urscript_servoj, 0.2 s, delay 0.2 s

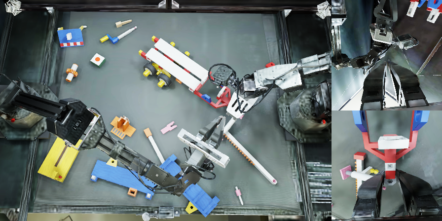R joints 0 -13 51 -5 46 41, 7 -223 54, 6 9 -99, 80 -60 -1, 19. L joints -27 55 -34 98 86 55, -82 -148 189, 82 -56 10, 57 79 -22, 0. Camera -362 5 993, 35 0 -93, 1 -100 0
servoj([-0.0008, -0.2258, 0.8829, -0.0791, 0.8088, 0.7143]) # right
rq_move(175) # right
servoj([-0.4767, 0.9606, -0.5992, 1.7044, 1.5009, 0.9627]) # left
rq_move(255) # left

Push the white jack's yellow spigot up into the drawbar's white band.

servoj([0.0082, -0.2252, 0.8956, -0.0758, 0.8136, 0.7037]) # right
rq_move(255) # right
servoj([-0.4767, 0.9606, -0.5985, 1.7036, 1.5009, 0.9627]) # left
